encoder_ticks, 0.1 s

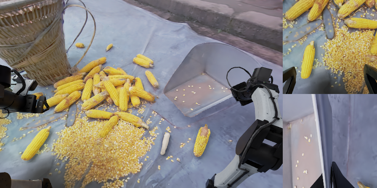R joints -28 100 96 -46 -9 43, 423 -548 236, 63 -16 -76, -74 -41 -53, 3. L joints 14 77 99 -84 6 12, 277 399 305, 47 1 -88, 1 -100 -1, 98. Camera -119 -35 798, 70 -2 -72, -1 -100 2
1724,3185,3138,1521,1945,2541,3,2205,2929,3175,1093,2118,2186,98

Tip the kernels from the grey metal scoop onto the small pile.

1725,3193,3130,1523,1923,2537,0,2205,2929,3175,1093,2118,2186,98
